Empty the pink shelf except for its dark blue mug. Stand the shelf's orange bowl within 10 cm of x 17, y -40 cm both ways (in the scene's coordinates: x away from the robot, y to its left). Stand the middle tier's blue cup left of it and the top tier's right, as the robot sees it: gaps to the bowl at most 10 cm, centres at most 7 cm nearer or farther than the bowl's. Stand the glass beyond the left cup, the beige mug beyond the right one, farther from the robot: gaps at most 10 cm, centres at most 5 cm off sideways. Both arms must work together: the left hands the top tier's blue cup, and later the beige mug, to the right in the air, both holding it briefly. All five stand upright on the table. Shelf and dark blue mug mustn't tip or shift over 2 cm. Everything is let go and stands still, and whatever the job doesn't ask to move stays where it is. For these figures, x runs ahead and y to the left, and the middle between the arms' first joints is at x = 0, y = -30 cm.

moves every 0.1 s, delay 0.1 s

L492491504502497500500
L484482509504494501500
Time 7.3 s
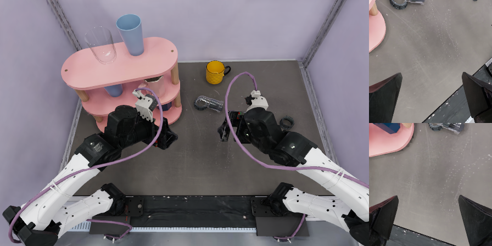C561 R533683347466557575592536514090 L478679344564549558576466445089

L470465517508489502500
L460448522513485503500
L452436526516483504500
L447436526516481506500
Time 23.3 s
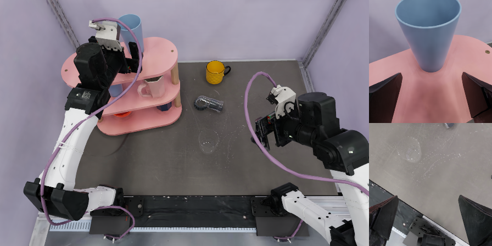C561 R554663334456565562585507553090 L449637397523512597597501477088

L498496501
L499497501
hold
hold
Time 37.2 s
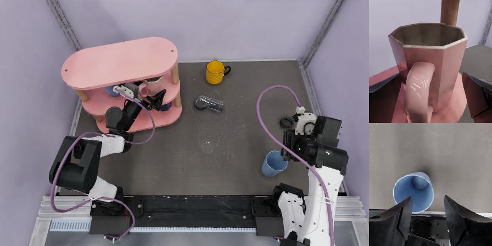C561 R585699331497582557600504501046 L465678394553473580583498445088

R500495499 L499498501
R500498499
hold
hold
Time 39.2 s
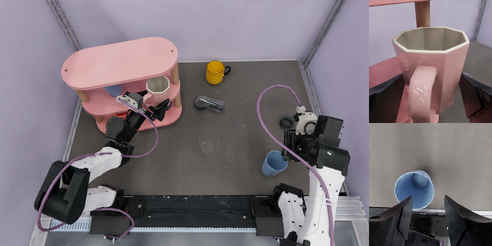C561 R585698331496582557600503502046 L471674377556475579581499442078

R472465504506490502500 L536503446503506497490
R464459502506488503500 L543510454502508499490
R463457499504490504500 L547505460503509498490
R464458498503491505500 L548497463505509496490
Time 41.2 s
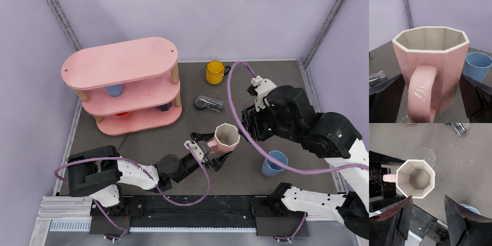C561 R539656335455565561586511550046 L526685335582480554555504417078

R501504503501503500500 L497476501503500491490
R501503501 L497483500502500494490
L497490499501500496490
L498495499
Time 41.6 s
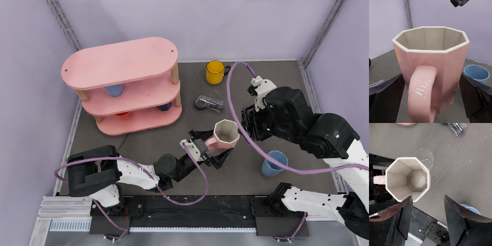C561 R539657336458565563587511548046 L526679335580472553556501417078

hold
L500504500
L500505500
L501505500
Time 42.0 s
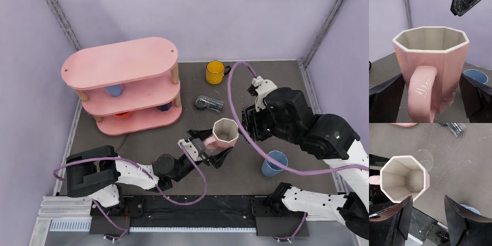C561 R539657336458564564588511547047 L526677335579470553556500417078

L500505500
L501505500
L501505500
L500505500
L500505500
L500505500
L500505500
L500504500
L500503500
L500503500
L500502500
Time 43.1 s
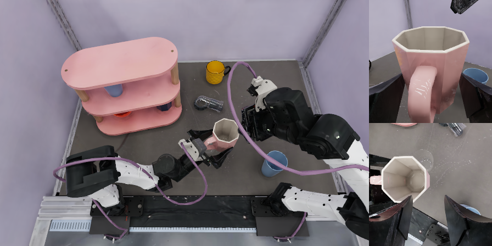C561 R539657336458564564588511547047 L526678335579471553556500417078

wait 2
R497508504497500497500
R493516508494500495500
R489525513491499492500
R488529515489499491500
R489529515490500490500
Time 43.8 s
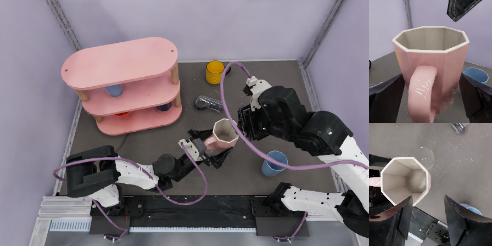C561 R537661337460569560588510547047 L526678335579471553556500417078

R491525513491499491500
R495516509494499494500
R497510507496499496500
R500505505498499498460
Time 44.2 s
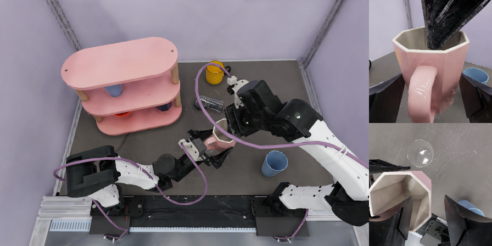C561 R533670341466578552588507547047 L526678335579471553556500417078

R501502504499499499460
R503499503500500499465
R503499501500499499489
R503499501500499499489
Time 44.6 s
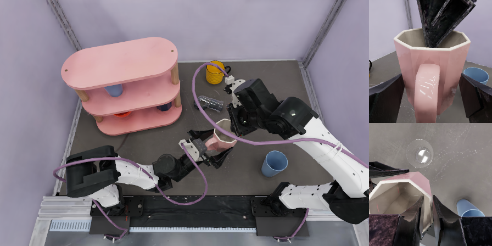C561 R533671342467580551589507546012 L526678335580471553556501417077

R503499501500499499489
R503499501
R503499501
R502499500
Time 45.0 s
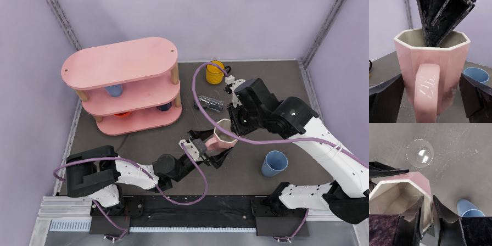C561 R533671342467580551588508546012 L526678335580471553556501417077

R502498500
R502498500
R502498500
R502498500 L500500500500500500514
R502498500 L500500500500500500513
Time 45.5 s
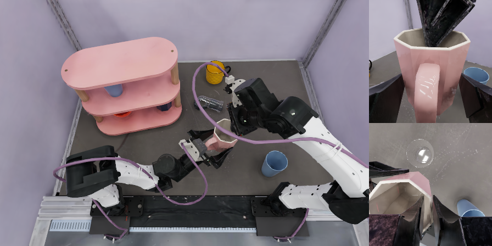C561 R533671342467580550588508546012 L526678335579471553556501417077

R502498500 L500500500500500500512
R500497501501501501491 L500505501
R498495501501503503491 L501507501500499504500
R498495501501503503491 L500507501500499504500
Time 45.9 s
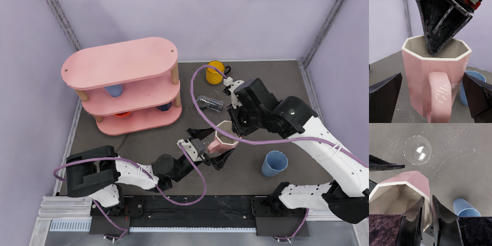C561 R534672342468581549587504549010 L526676335579468552555499416089

R498495501501503503491 L501507501500500504500
R510497509501503503491 L489507494500499504500
R521499516501504503491 L478507486500499504500
R541510525501508503491 L456510478501497507500
R552521528502510503491 L442511475503494510500
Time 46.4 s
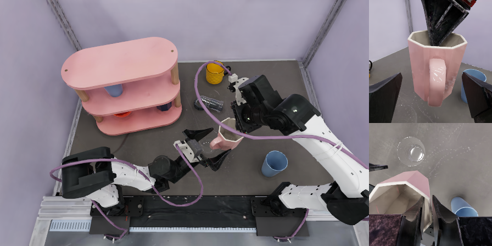C561 R539672346472581551590504543010 L521676333578469554556499417089

R557537526501512503491 L436521491508486519500
R554545527502512503491 L437531510511478528500
R549548530503512504491 L443545527512473538500
R548548534505512505491 L447555533511471545500
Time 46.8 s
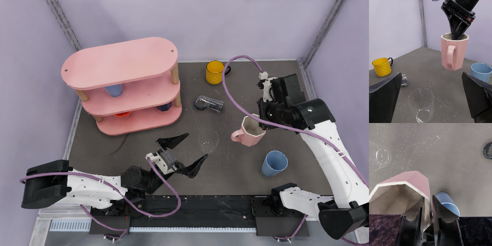C561 R562683352486584553598503522010 L501674329573468560565507425089

R545545534507511505491 L447558535510471549500
R542543534509510504491 L445559536509471551500
R534541532509507504491 L444560535507473553500
R528542530508505504491 L442558532504474553500
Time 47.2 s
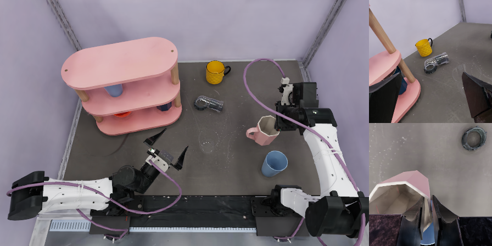C561 R580698357496584555600503501010 L485682339561482577577536448089

R517542526507501504491 L440557530501476554490
R509540522507499503491 L439555527498478554490
R500534517507497503491 L436555524494480554483
R495529514507496503491 L435555522491481554490
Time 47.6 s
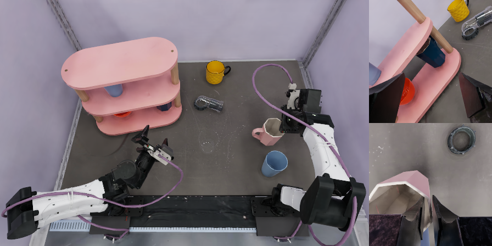C561 R588710361500584555600504494010 L466691349541498591569566470078

R494522512507496503491 L434554518487483553484
R494518511507496503491 L434554516483486552490
R494512509506497503491 L434551515480490549484
R494509508505497503491 L434548515478493546490
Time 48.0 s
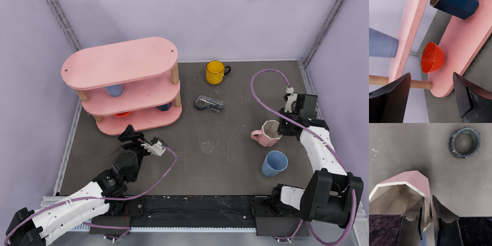C561 R589716362500582557600503495010 L444701357512517598542588479060

R494506506504497504491 L446542520479499539489
R493506505503497504491 L460536526480505532495
R493507504503497504491 L482527528485510521500
R493508503502497504491 L498514531492513512500
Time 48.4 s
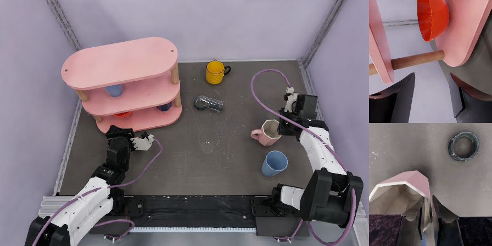C561 R589716363500581559600503495010 L422713363488538592512592463048

R494507503502497503491 L510499529500513505500
R496504503502498502491 L513488528505511501500
R497502502 L510484522506507499500
R498502500 L509487515505505499500
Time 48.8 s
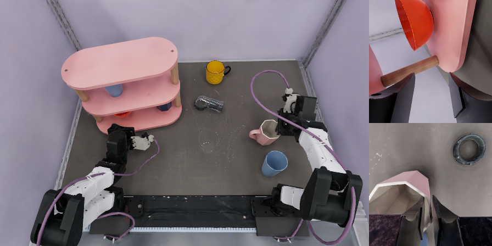C561 R587718364497580561600506498010 L421719368492545589502589455048

R499502498 L507491510503504499500
R500502497 L506494507502503499500
R500502497 L505496506501503500500
R500502497 L505498506500503500500
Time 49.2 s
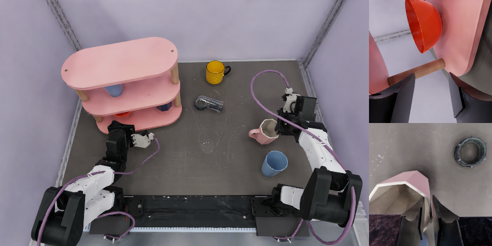C561 R587718365496579561600507498010 L422716370493542591502591458048

R500502497 L505498505
R500502497 L504498504
R500502497 L502498502
R500502497
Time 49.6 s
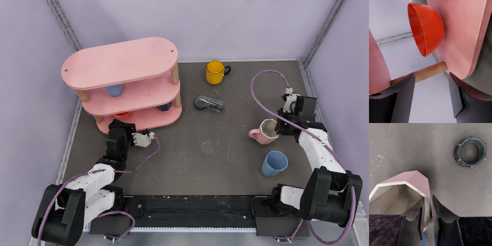C561 R587718365496579561600507498010 L423716371495542591501591458048

R500502497
R500502497
R500502497
R500502497
R500502497
R500502497
R500502497
R500502497
R500502497
R500502497
R500502497
R500502498
R500502498
R500502498
R500502498
R500502498498500500523 L496501508
R500501498498500500523 L493501517499501500500
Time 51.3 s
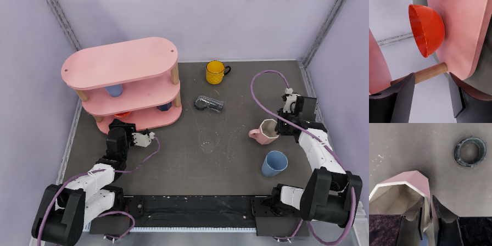C561 R587718365496579562600507498011 L423716372496542591501591458048

R500501498498500500521 L491501526499502500500
L492496531501504499500
R501486505506500499500 L498493531503506499500
R501474506512500499500 L502495529504506499500
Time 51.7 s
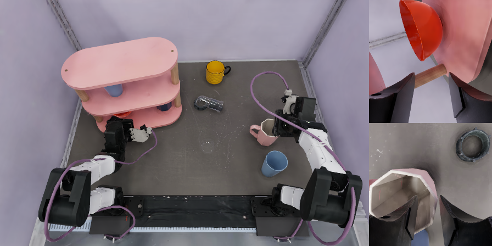C561 R587719363496581559600507498032 L419719378494546588501589454048

R501455506519500498500 L505497522504505499500
R501439505526500497500 L505499517504504499500
R501435503527500497529 L503495510504503499500
R501440500525500498529 L502493508504502499500
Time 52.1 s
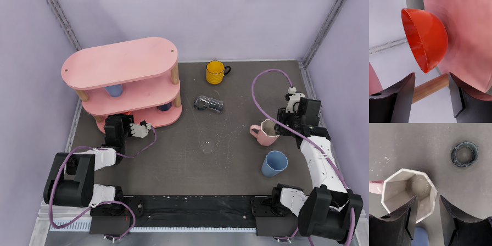C561 R587708363498571571600504499036 L419720383497547588500588453048

R501452500520500499540 L502492505504502499500
R500461500517499500530 L502493504503502500500
R500473502512499500524 L502495503503501500500
R500481504508499501508 L502495503
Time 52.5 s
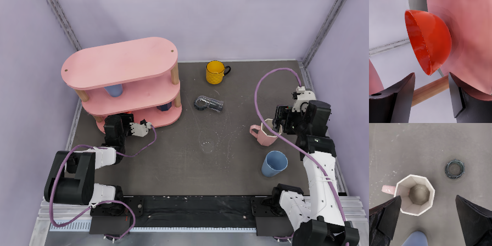C561 R587695362500557582600502499085 L419719384497545589500589455048

R500487505506499501500 L501496503
R501489505505499501500 L501498501
R501489505505500500500
R501489505505500500500
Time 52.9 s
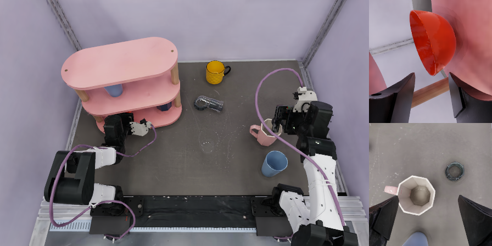C561 R587694361499555583600502499089 L419718385498543590500590457048

R501489505505500500500
R501490505505500500500
R501490505504500500500 L500502499
R500491505504500500500
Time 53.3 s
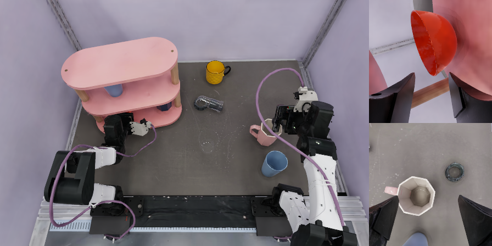C561 R587693362499554584600502500089 L420718385498543590500590457048

R500493503 L500502499
R500494502
R500496501
R500497501
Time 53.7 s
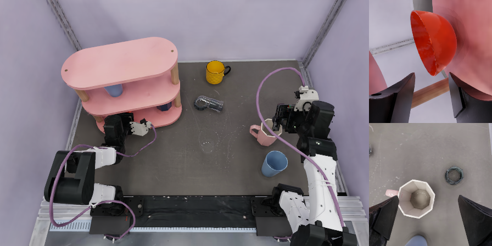C561 R587692362499552585600502500089 L420718385498543590500590457048

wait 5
L501511502492500500500
L503520505484500499500
L502526506481500499500
L501527505481500499500
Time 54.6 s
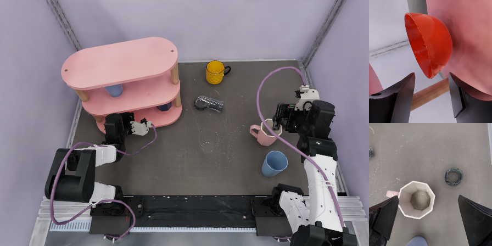C561 R587691363499551586600503500089 L420720387498548588500588452048

L500526498484500499500
L500524495486500499500
L499515495491499499500
L499507498495499499500
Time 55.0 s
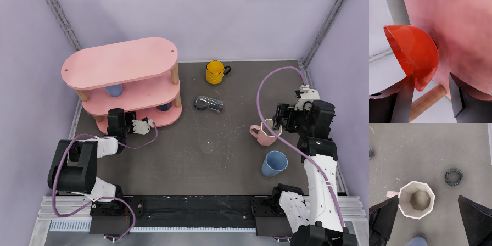C561 R587691363499551586600503500089 L420727387499560580499580440048

L498503499497499499500
hold
hold
hold
